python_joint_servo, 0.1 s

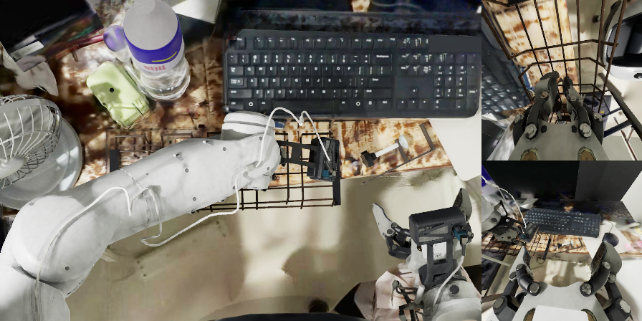R joints -129 -67 94 -136 -72 6 15, 354 -249 203, 95 13 -28, 14 -99 1, 120. L joints 9 -90 22 -58 31 -28 -42, 440 -43 25, 10 -18 -98, -98 16 -13, 6. Camera 188 15 1287, 20 -1 -98, -4 -100 0
right.servo_j([-2.245, -1.170, 1.642, -2.378, -1.263, 0.106, 0.253])
right.gripper.move(0.120)
left.servo_j([0.150, -1.564, 0.387, -1.018, 0.548, -0.482, -0.733])
left.gripper.move(0.006)

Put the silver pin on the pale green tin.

left.servo_j([0.106, -1.516, 0.363, -1.108, 0.502, -0.458, -0.791])
left.gripper.move(0.000)
